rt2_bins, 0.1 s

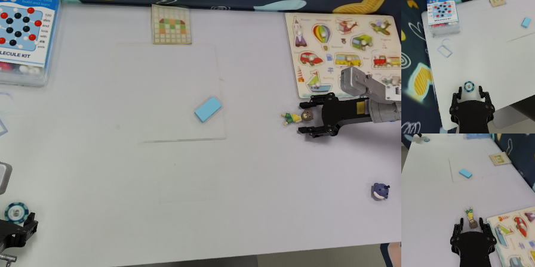R 432 -217 18, 13 68 -72, 98 -19 0, 50. L 240 363 45, 53 -15 -83, -27 -96 0, 54. Camera 133 195 821, 30 -20 -93, -7 -98 19

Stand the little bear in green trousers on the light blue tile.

0 128 128 128 128 128 128 109 128 128 128 128 128 128 58
